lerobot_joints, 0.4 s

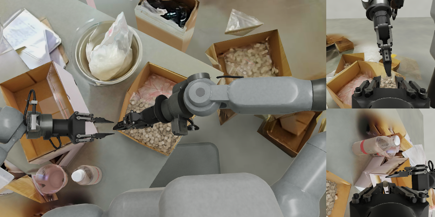R joints 43 51 -82 124 4 13 -23, 267 161 261, -13 79 -61, -1 61 79, 13. L joints 46 17 8 -120 -64 -15 57, 269 181 262, 1 -89 -45, -100 -1 0, 34. Camera 120 30 1228, 20 -1 -98, -6 -100 0
{"right_j1.pos": 43.2, "right_j2.pos": 50.7, "right_j3.pos": -81.9, "right_j4.pos": 123.8, "right_j5.pos": 4.2, "right_j6.pos": 12.8, "right_j7.pos": -23.4, "right_grip.pos": 15, "left_j1.pos": 45.5, "left_j2.pos": 16.9, "left_j3.pos": 8.0, "left_j4.pos": -119.9, "left_j5.pos": -64.3, "left_j6.pos": -15.3, "left_j7.pos": 57.0, "left_grip.pos": 38}

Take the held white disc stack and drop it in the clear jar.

{"right_j1.pos": 43.3, "right_j2.pos": 50.6, "right_j3.pos": -81.8, "right_j4.pos": 123.7, "right_j5.pos": 4.4, "right_j6.pos": 12.8, "right_j7.pos": -23.5, "right_grip.pos": 0, "left_j1.pos": 46.0, "left_j2.pos": 15.5, "left_j3.pos": 7.3, "left_j4.pos": -120.7, "left_j5.pos": -63.4, "left_j6.pos": -14.2, "left_j7.pos": 55.9, "left_grip.pos": 39}
